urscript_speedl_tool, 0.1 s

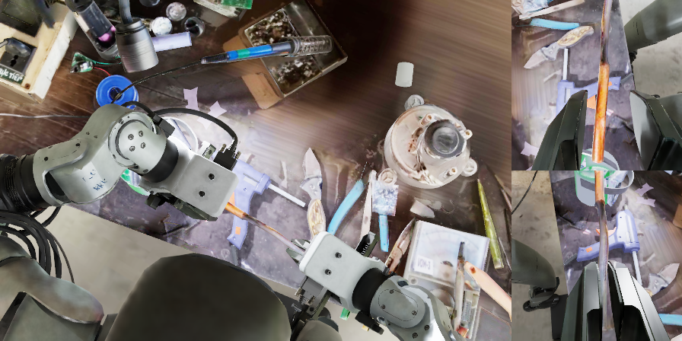R 49 880 41, -68 59 43, 54 1 84, 5. L -45 868 95, 53 78 -32, -50 -2 -87, 31. Camera 1017, 0 99 15, 100 0 0

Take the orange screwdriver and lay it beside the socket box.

speedl(in_tool([0.004, 0.003, 0.003, 0.00, 0.00, 0.00]), a=5) # right
rq_move(255) # right
speedl(in_tool([0.004, -0.002, 0.002, -0.04, -0.01, 0.01]), a=5) # left
rq_move(161) # left
